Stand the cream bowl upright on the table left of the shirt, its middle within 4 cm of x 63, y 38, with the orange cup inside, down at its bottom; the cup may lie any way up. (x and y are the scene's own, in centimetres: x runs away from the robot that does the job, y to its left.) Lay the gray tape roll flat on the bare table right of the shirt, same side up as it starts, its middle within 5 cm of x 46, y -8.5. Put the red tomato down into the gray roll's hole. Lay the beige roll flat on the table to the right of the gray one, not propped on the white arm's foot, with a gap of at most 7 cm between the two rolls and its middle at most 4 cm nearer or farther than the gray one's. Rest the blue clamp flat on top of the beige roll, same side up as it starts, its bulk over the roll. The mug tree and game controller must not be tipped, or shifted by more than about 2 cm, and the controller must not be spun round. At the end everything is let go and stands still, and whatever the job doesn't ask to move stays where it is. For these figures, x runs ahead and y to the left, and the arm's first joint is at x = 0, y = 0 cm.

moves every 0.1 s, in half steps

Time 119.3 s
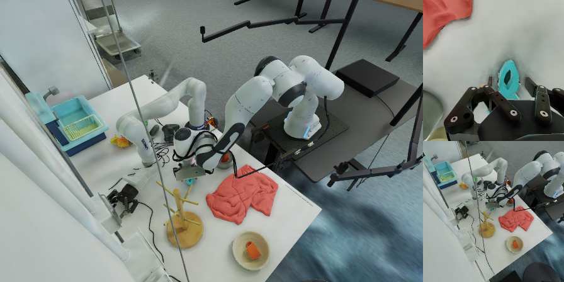C549 R469763410500600500402500479068e562630437

R504496501
R505496503
R505496503
R505496503
R505496503
R505496503
R505496503
R505496503
R505496503
R505496503
R505496503
R505496503
R504498501
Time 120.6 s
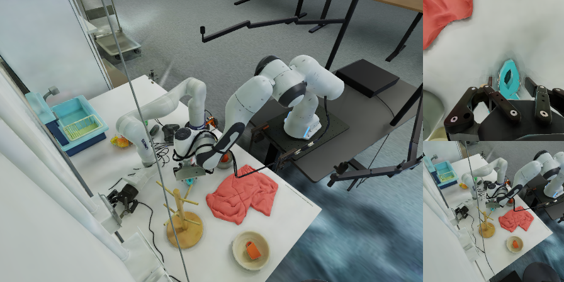C549 R469762410500600500402500479068e562630437

hold
hold
hold
hold
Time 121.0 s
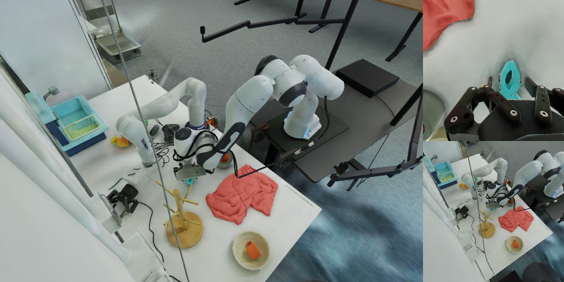C549 R470762410500600500402500479068e562629437

hold
hold
R498500502500500500460
R498500502500500500460
R498500502500500500460
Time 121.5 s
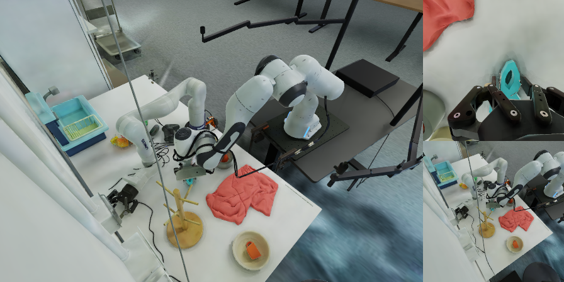C549 R470762410500600500402500479050e562629437

R498500502500500500460
R498500502500500500460
R500500500500500500460
R500500500500500500460
